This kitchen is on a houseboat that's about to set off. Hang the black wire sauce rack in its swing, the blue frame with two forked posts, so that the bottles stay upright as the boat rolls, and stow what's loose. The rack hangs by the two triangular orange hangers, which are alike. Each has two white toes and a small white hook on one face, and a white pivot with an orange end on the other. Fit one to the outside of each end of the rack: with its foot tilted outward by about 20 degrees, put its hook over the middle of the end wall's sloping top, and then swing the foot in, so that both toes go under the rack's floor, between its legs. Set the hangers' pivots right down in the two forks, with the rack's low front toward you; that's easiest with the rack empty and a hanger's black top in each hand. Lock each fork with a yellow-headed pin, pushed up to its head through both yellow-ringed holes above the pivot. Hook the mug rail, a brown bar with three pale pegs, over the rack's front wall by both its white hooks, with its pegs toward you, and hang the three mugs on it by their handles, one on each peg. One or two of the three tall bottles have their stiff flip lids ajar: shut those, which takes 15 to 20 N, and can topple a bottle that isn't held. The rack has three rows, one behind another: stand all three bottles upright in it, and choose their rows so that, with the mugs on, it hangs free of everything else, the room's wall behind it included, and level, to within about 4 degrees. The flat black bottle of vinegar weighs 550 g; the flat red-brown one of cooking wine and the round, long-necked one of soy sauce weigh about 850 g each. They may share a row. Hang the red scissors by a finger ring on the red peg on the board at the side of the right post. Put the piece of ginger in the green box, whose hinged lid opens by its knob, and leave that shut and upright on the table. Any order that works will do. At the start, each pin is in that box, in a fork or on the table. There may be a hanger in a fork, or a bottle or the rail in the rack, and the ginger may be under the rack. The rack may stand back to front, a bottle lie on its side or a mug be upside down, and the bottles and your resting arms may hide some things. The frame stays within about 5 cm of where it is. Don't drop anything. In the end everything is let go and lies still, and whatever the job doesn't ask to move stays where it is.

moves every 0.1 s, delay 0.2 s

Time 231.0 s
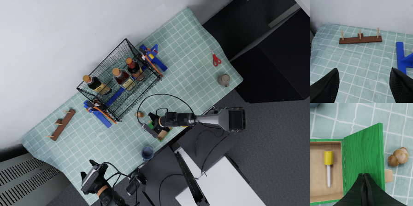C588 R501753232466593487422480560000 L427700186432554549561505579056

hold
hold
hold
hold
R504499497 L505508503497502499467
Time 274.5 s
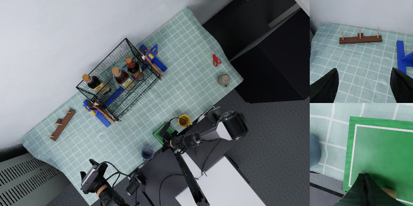C588 R512766203468594488554528579000 L426700187432555549561505579058

R501482503 L465496522499494490487
R500471505500501500500 L450500532498491485500
R492460520500503503540 L440508540498489482500
R485456534500504506540 L436516541497488482500
R481457552501506508540 L436527540496488483500
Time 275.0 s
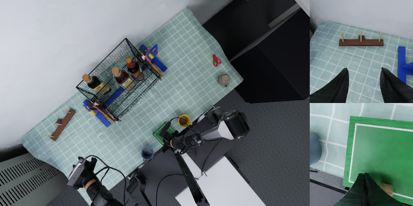C588 R513761205470595489554527580010 L412697197436563543555499584034

R482459563502507510530 L438535538496488483500
R487459569504508511516 L442542536496487485500
R492460572505508511506 L444548534496487486500
R500461572507509510500 L448556531495487487500
R506462572508509509500 L453560529495488487500
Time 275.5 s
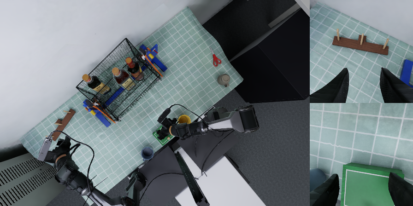C588 R505747230457590496558531575059 L386710214446579530539492592034

R514463571509509509500 L458565526494488488500
R520463571511509508500 L462568524494489489500
R527463568512509508500 L468571520494489490500
R532463565513509507500 L473573518494489490500
R539463561514509506500 L482559513495491492500
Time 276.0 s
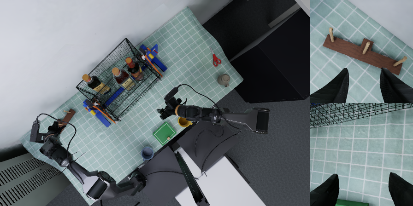C588 R509734259448584514565529570059 L366735225455588516522493597034

R543464558515510505500 L489546508496494494500
R550464553517511503500 L496525504497497497500
R554464549518511502500 L499512502
R560464542519512500500 L502505501
R563464537520512498500 L502504501
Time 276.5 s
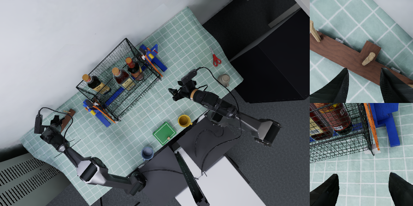C588 R524723282447576536573520566059 L361751229461592509514496599034

R564465528520513496500 L503504501
R565466522520513495500 L503504502
R552473512516510495500 L503504501
R539479506512507496500 L502503500
R520486500507504498500
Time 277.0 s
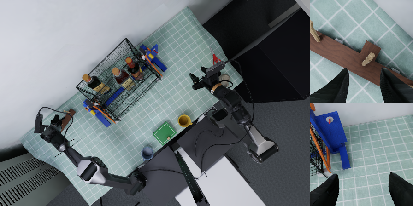C588 R551710299461564567586498552059 L361752229461592508514497599034

R509491498504501499500
R504493497
R503494497
R502494497
R502494497
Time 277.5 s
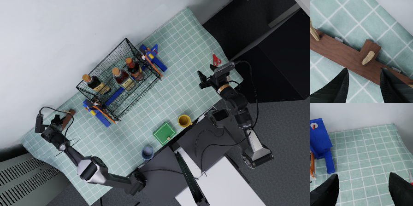C588 R556709300464562570586493550059 L361752229461592508514497599034

R501495497
R500496498
R500497499
R500497500
R500498501
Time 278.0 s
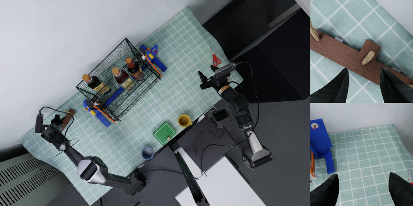C588 R556708299464561571586493550059 L361752229461592508514497599034

R500498500
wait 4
L497507502
L495513503499500499500
L491522505
L488527505499500499500
L489524504
